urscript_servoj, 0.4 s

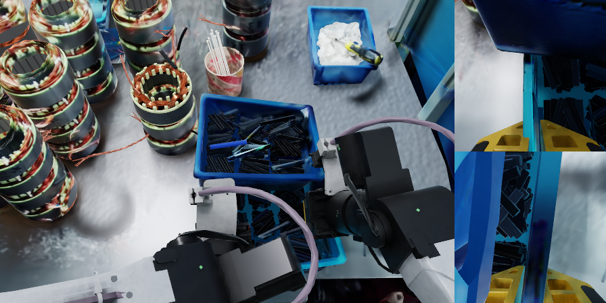R joints 11 53 44 -55 -4 7, 212 -176 136, 42 16 -90, 11 -99 -13, 7. L joints -73 83 55 -45 -43 -69, 192 -16 134, 72 -1 -69, 2 -100 4, 4. Camera -15 -21 715, 50 -2 -86, -4 -100 0
servoj([0.1840, 0.9270, 0.7680, -0.9609, -0.0739, 0.1202]) # right
rq_move(235) # right
servoj([-1.2791, 1.4447, 0.9620, -0.7871, -0.7470, -1.2009]) # left
rq_move(243) # left

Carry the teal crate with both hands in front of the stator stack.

servoj([0.6335, 1.0273, 0.7673, -0.9073, 0.1759, 0.6161]) # right
rq_move(255) # right
servoj([-1.1831, 1.1186, 0.7094, -0.7571, -0.6680, -1.0595]) # left
rq_move(255) # left
